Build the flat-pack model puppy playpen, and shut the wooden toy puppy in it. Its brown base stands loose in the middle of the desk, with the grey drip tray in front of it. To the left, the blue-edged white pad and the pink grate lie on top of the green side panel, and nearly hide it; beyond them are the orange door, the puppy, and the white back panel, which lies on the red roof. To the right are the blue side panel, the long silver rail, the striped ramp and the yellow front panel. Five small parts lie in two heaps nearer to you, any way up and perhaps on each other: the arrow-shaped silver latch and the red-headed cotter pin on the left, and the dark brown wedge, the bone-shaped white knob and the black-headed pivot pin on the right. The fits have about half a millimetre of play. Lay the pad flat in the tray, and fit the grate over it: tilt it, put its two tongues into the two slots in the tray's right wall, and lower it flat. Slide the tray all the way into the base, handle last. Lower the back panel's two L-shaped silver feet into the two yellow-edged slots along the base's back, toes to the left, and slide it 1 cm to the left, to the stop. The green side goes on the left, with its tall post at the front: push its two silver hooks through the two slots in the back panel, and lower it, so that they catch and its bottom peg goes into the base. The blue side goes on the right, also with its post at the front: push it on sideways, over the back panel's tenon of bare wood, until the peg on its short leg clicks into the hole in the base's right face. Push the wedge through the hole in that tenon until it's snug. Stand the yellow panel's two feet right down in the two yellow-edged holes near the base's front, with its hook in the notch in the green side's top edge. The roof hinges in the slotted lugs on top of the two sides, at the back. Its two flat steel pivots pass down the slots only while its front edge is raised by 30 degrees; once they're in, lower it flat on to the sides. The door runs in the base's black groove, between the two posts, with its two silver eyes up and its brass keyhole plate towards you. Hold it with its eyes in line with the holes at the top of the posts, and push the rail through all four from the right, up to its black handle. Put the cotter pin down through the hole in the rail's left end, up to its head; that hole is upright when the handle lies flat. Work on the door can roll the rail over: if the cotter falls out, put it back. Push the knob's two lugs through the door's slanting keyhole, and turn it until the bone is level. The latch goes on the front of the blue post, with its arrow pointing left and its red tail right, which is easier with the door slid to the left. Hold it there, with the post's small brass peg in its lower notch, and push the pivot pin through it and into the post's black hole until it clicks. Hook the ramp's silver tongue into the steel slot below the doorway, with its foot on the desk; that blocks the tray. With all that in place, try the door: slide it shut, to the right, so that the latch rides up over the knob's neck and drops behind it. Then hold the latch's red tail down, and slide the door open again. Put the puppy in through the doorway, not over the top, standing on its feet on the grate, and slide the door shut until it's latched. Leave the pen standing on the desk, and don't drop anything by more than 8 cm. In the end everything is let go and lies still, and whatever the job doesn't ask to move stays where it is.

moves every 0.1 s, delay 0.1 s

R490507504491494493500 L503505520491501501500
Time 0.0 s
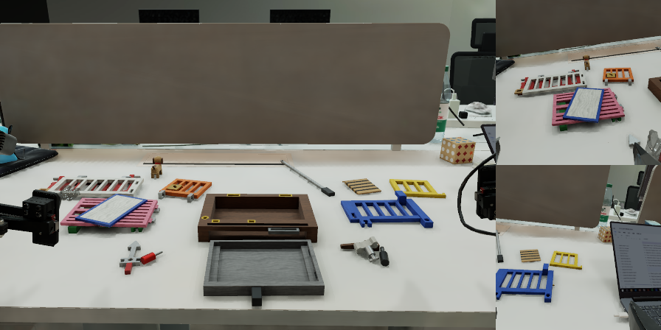C519 R583541372509500600599486491090 L428553371508509599599513491090

R479513508481488485500 L506511539481501503500
R474514509477482481500 L507503548477502504500
R477513508477480481500 L507496548477502505500
R479513507478477483500 L507503543473503505500
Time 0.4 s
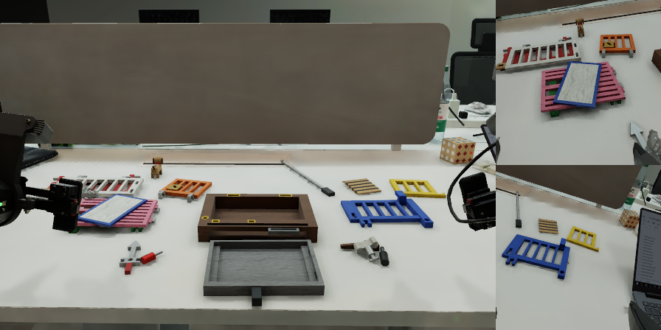C519 R577545375496522597595469511090 L430557384509537593598512486090

R478512506478475485500 L506512537468503505500
R477512505479472488500 L506513534467504505500
R478512504480471489500 L506513532466504506500
R478512503481469493500 L507514533466505506500
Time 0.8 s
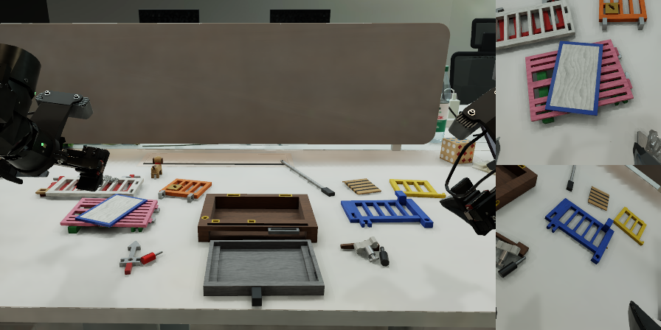C519 R570549379478548585581461543090 L431559399509566574597510479090

R477511502482468496500 L507514533466505506500
R475511502484467500500 L506514534469505505500
R474511501485466504500 L506514534472505505500
R472512502486466509500 L504509517483503503500
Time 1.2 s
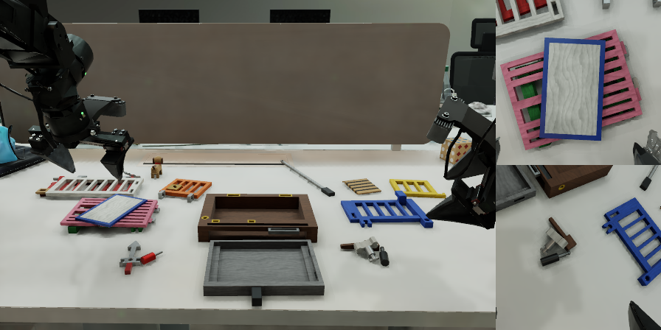C519 R561555383452570553551474582090 L433563417508592538595504469090

R470512502487467513500 L501504499492502501500
R465513503489470519500 L499497494497501500500
R460514505491473523500 L500496499
R472506502495484517500 L501496499
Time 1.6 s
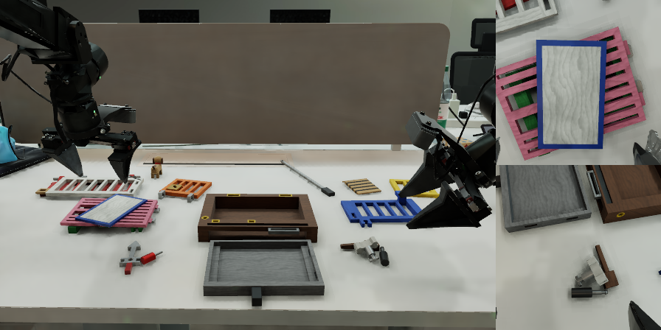C519 R552561386430569521522494597090 L434566420507596527594502467090

R487497499499493509500 L501498499
R496492498500498504500 L501498499
R497494497499500503500
R497495497499500503500
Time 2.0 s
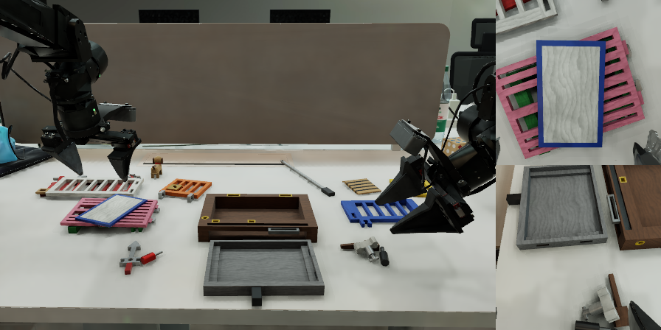C519 R545564387421560507508499600090 L434565419507596527594502467090

R497495497499500503500
R498496497
R499497498
hold
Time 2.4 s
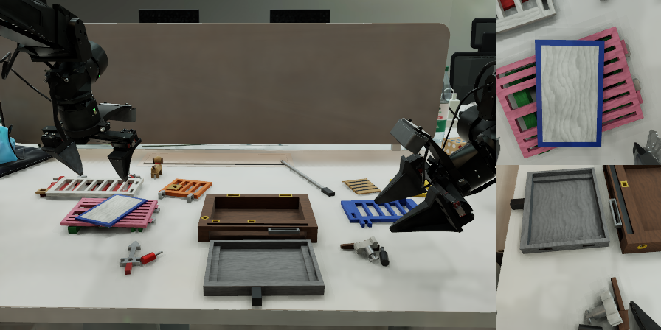C519 R544563386419559506508500600090 L434565419508596526594502467090

hold
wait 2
L502513507
L503524512501500500500
L503524512
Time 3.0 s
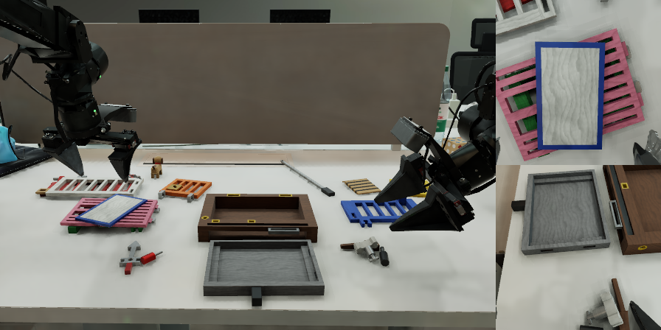C519 R544563386419558506508501600090 L434567421508596527594502467090

L502522509
L502520509501499501500
L501521507
L500515505
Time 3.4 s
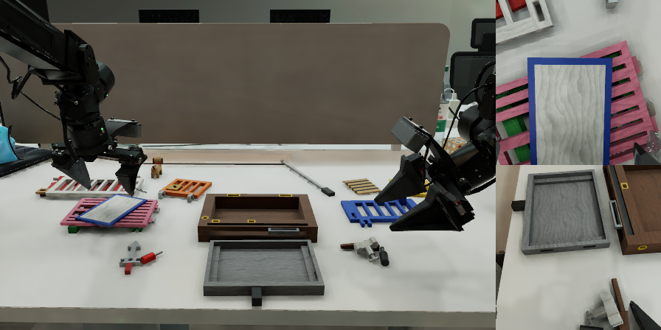C519 R544563386419558506508501600090 L435574424508596528594502466090

L498512503
L498512502
L498513501
L498513501
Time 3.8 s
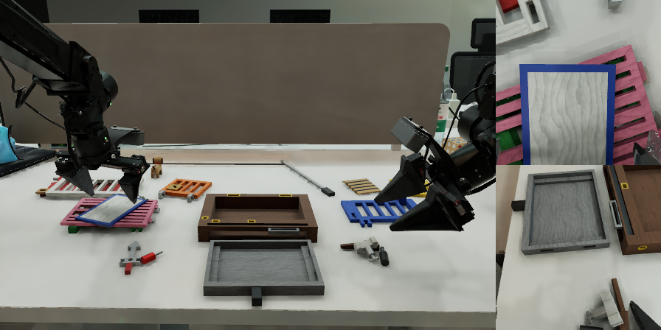C519 R544563386419558506508501600090 L436578425508596528594502466090

L497510500
L498510500
L498511500
L498510500
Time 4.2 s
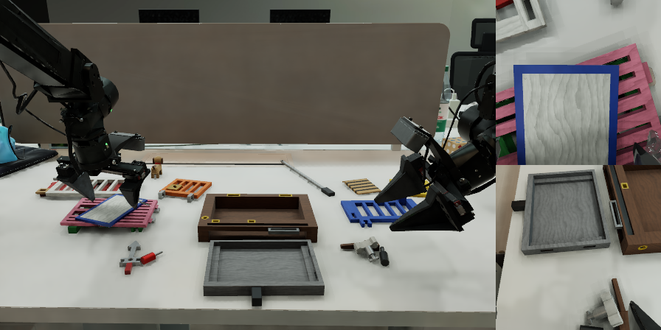C519 R544563386419558506508501600090 L436580425508596528594502466090

L498507500
L498504500
L498504500
L498504500
L498504500500499501460
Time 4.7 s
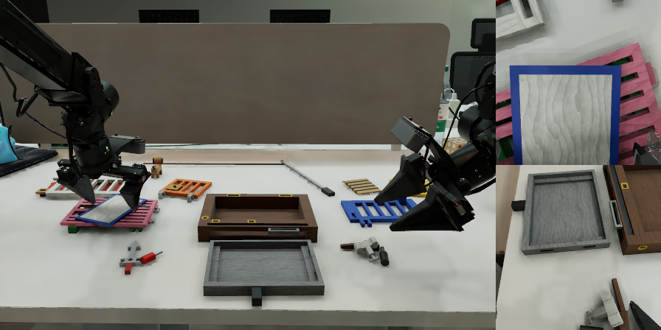C519 R544563386419558506508501600090 L436582425508596528594502466090

L499503500500499501460
L499502500500499500460
L499501500500499500460
L500501500500500500460
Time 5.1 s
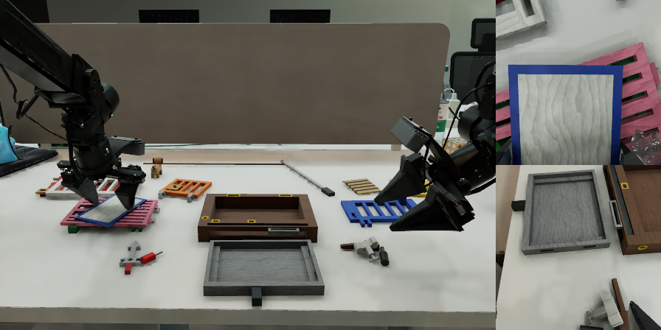C519 R544563386419558506508501600090 L435582425507596528594503467071

L500501500500500500460
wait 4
L501488498
L502475497
L511465482499507500490
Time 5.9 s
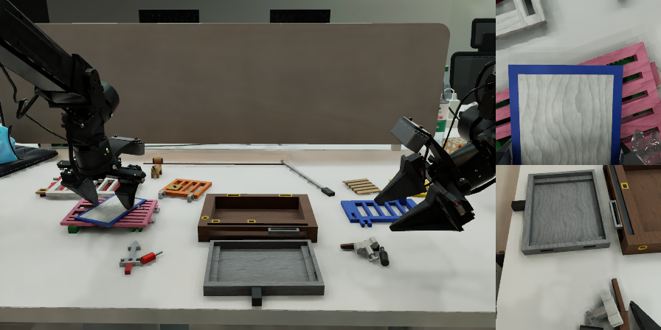C519 R544563386419558506508501600090 L435582425507596527594503467071

L520458470500513500490
L531463461500520500490
L536470459499524499490
L541476461498528499490
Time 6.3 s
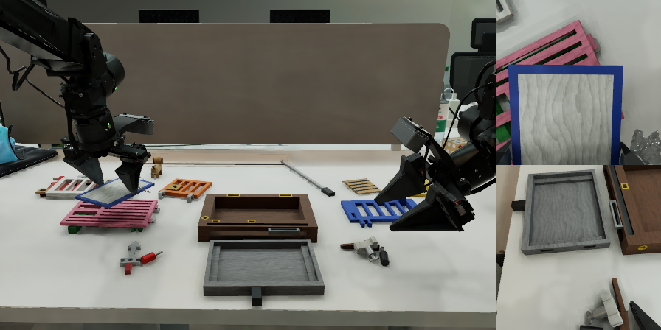C519 R544563386419558506508501600090 L443569415510596526588504453071

L544478463498530499490
L547484465499532498490
L549487467499533498490
L551494469499532498490
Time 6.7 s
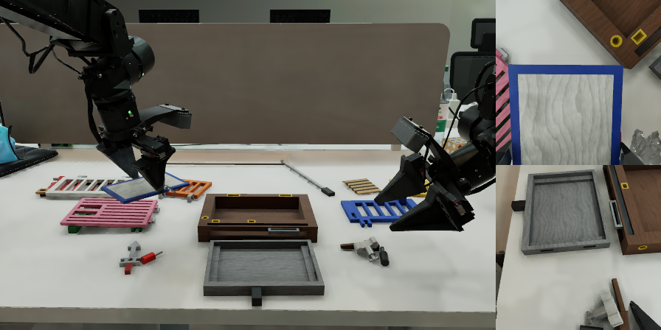C519 R544563386419558506508501600090 L459563403519596519565502424071

L552498470499532498490
L552504473500529498490
L552508474500527498490
L552512477500524497490
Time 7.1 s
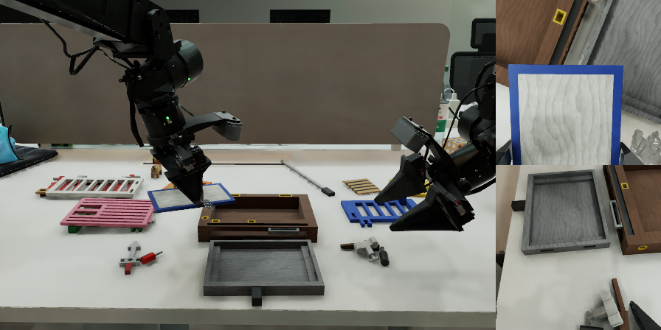C519 R544563386419558506508501600090 L478564394525596510533501405071

L551515478500522497490
L547517481500518497490
L543518483500515497490
L530520489500509497490
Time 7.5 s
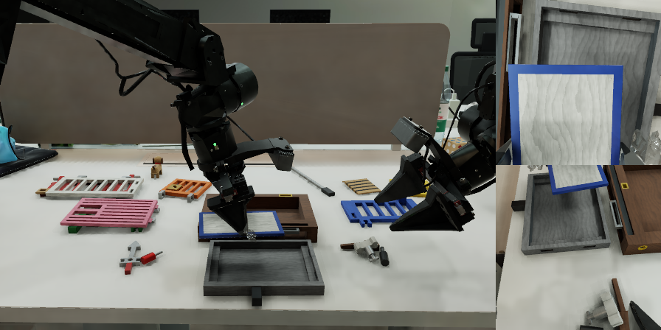C519 R544563386419558506508501600090 L496572387527596503508501400071

L518521494500505497490
L509512497499502498490
L504503498
L503496498
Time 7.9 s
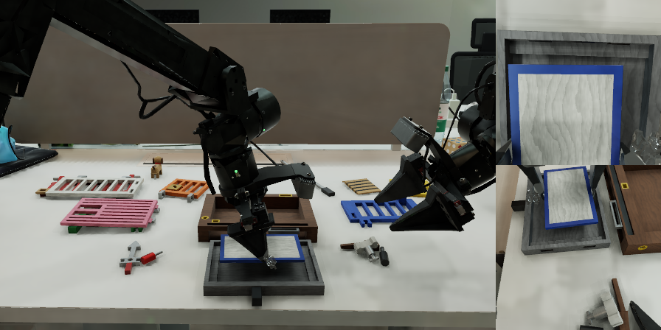C519 R544563386419558506508501600090 L501579385528596502502501400071

L503495499
L502496498
L502495498
L502496499
L501497499
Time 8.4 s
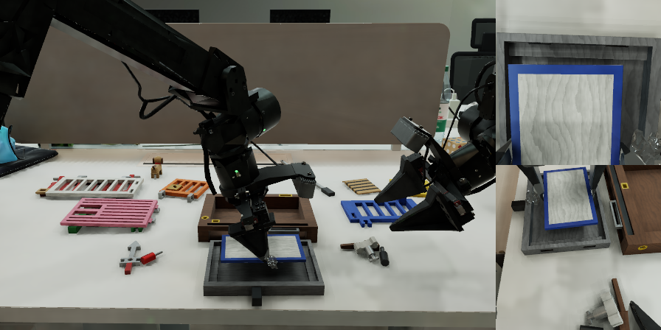C519 R544563386419558506508501600090 L502579385529596501502500400071

L501498499
hold
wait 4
L499506499500501500490
L499511498
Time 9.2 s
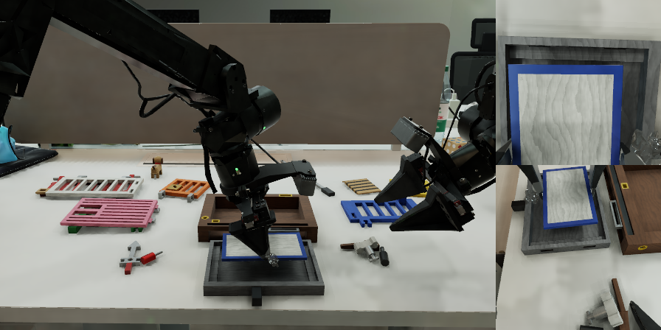C519 R544563386419558506508501600090 L502578385530595501502500400071

L500511498500502500490
L501509499
L501510499
L500511499
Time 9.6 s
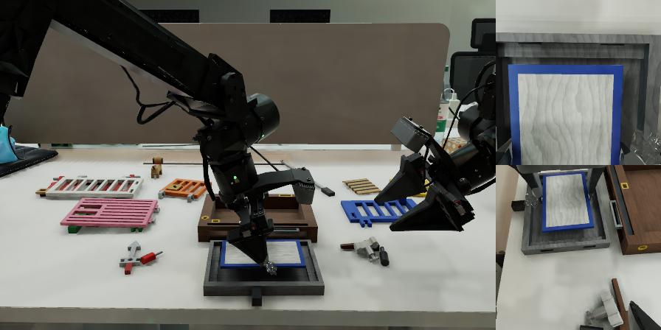C519 R544563386419558506508501600090 L502581384530595500500500400071

L501509499
L501510499
L501511500
L501510500
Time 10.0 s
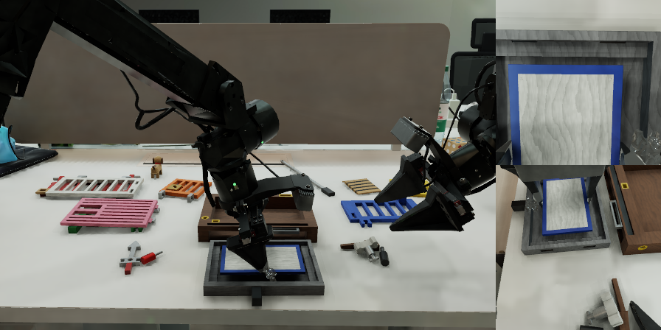C519 R544563386419558506508501600090 L502583384530595500500501400071

L500507500
L500505500
L500504500
L501504500
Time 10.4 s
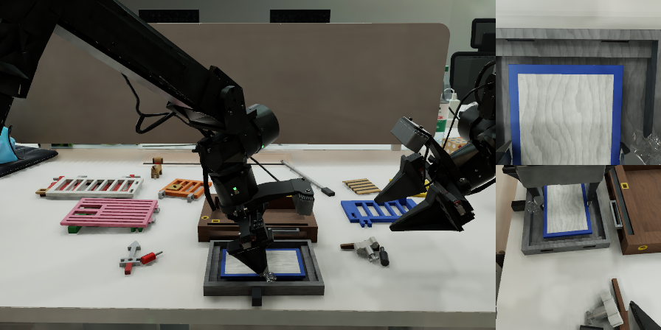C519 R544563386419558506508501600090 L502585384530595500500500400071

L500504500
L500503500
hold
hold
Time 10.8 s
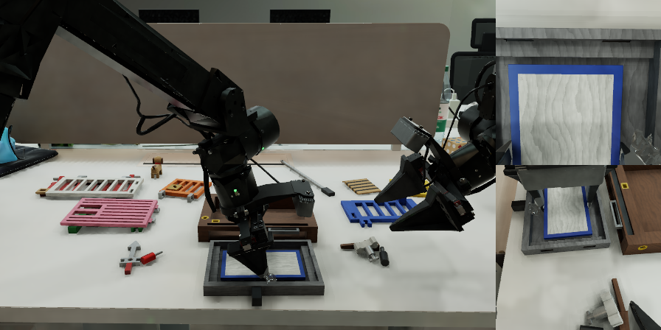C519 R544563386419558506508501600090 L502585384530595500500500400071

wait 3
L500500500500501500514
L500500499500501500512
L500487499500501500510
L499474500
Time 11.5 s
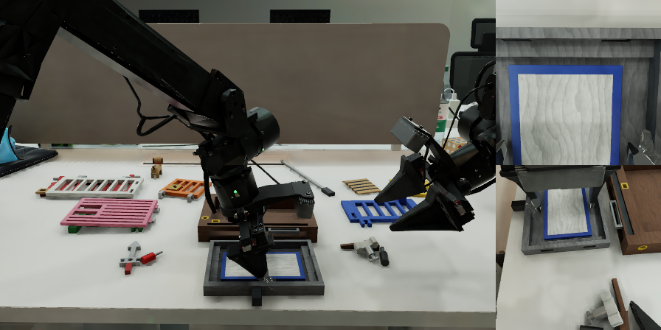C519 R544563386419558506508501600090 L502586384530595500499500400081

L488470506
L476474512
L473483513
L471488515500500500491
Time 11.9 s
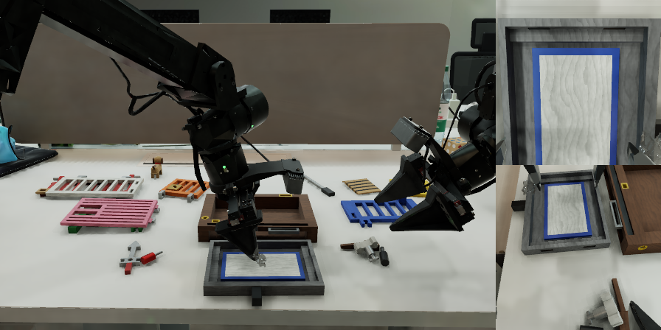C519 R544563386419558506508501600090 L497577386530595500499500400082

L470491515500501500491
L468492516500501500494
L466493517501501500491
L467492517501502499492
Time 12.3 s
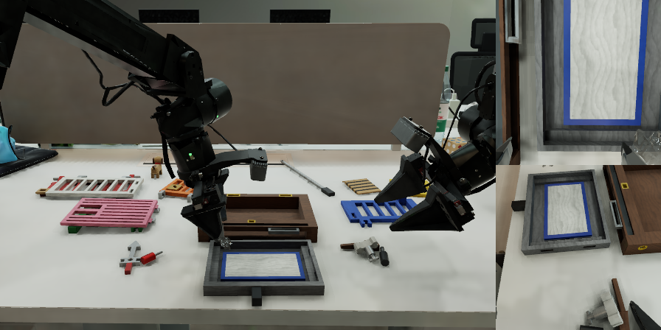C519 R544563386419558506508501600090 L485575392529596499500499400072

L468492516
L468492517501501498492
L467493516500501498492
L468494516
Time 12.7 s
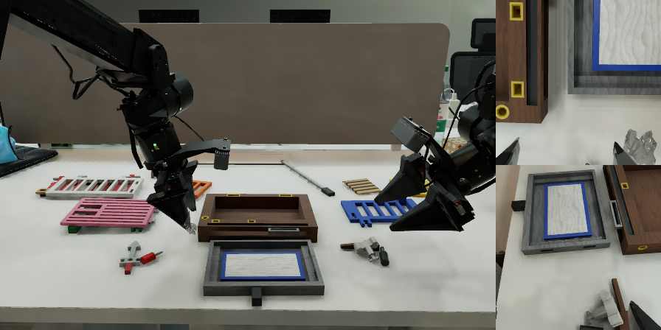C519 R544563386419558506508501600090 L474574398530595500500500400063

L467495516500502499492
L467496515500502499493
L468495515
L468496515501501498492
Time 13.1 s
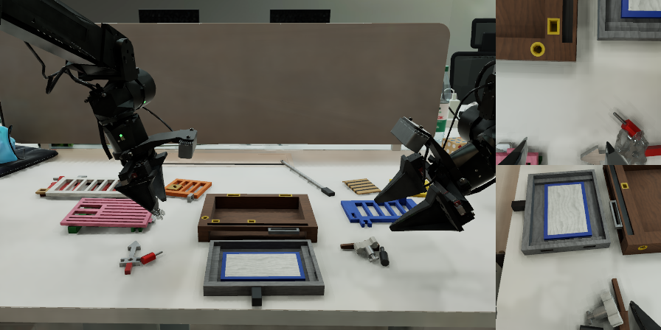C519 R544563386419558506508501600090 L459572405532595501500501400052

L468496515501501498492
L468495515501501498495
L468495515500501498491
L468495515500501497492
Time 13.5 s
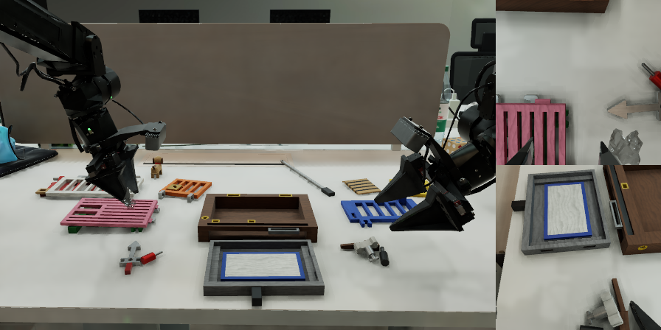C519 R544563386419558506508501600090 L446570412534594503500503400043

L468495514500501497495
L468495514501501498492
L469495514501501498492
L472496513
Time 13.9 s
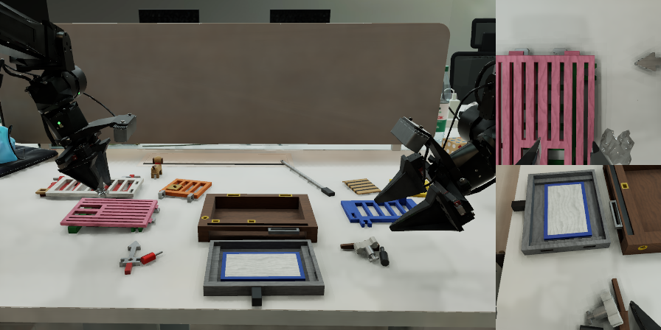C519 R544563386419558506508501600090 L433569419536593506500506400032

L482497506500500498500
L486497504500501498493
L487496505500501498493
L488497505
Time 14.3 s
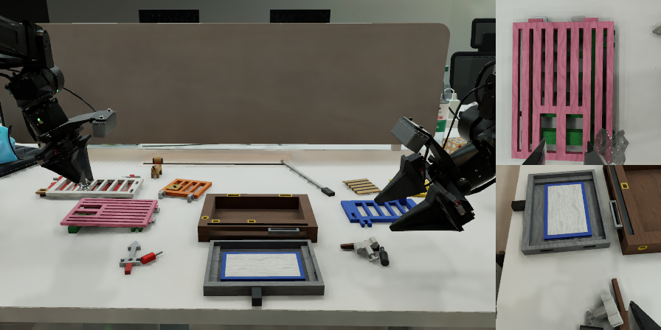C519 R544563386419558506508501600090 L425568422537593507501507400027

L488498503
L491498502
L493498501
L494498501
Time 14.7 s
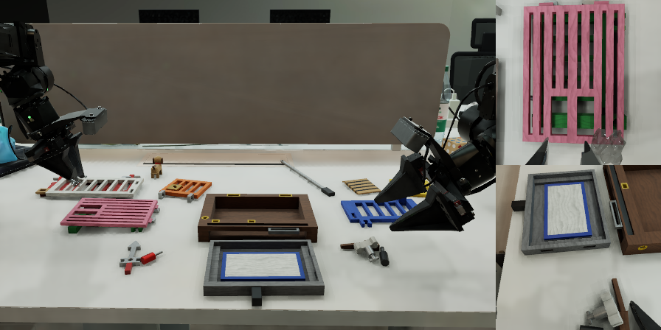C519 R544563386419558506508501600090 L420568425538592507500508400023

L494497501500500499500
L494498500
L495498501
L498498500
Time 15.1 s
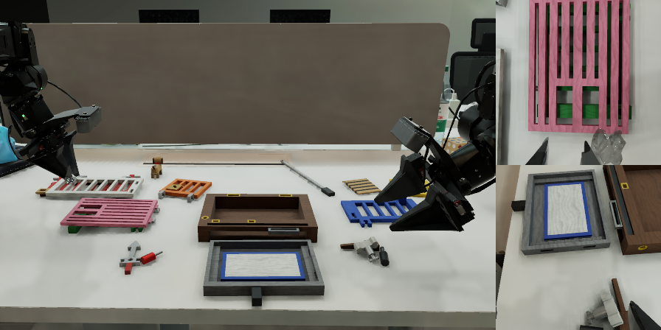C519 R544563386419558506508501600090 L417567426538592508500508400023

L500499498
L501498497
L501498497
L501499497
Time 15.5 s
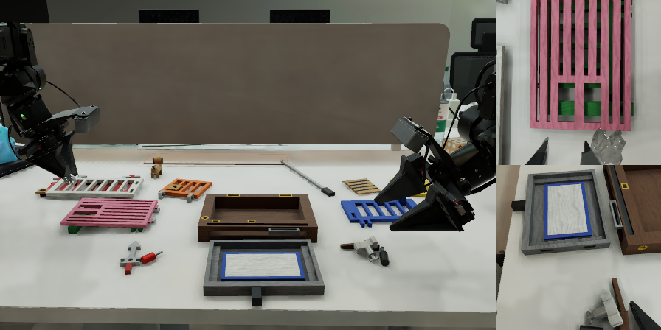C519 R544563386419558506508501600090 L417568426538592508500508400023

L501498498
L500497499
L500497499
hold
